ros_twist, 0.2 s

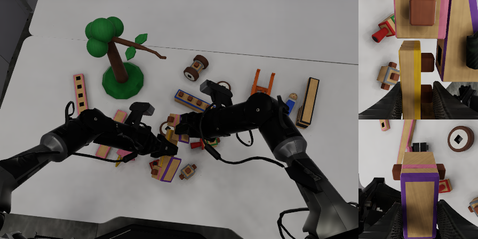R 327 -5 203, -3 68 -74, 10 -73 -68, 31. L 286 30 161, 7 -74 -67, -25 -66 71, 26. Camera 108 -23 870, 34 5 -94, 15 -99 0

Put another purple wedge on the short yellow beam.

right_twist: {linear: {x: -0.013, y: 0.008, z: -0.008}, angular: {x: 0.00, y: 0.00, z: 0.00}}
right_gripper: {position: 0.020}
left_twist: {linear: {x: 0.000, y: 0.000, z: 0.000}, angular: {x: 0.00, y: 0.00, z: 0.00}}
left_gripper: {position: 0.015}
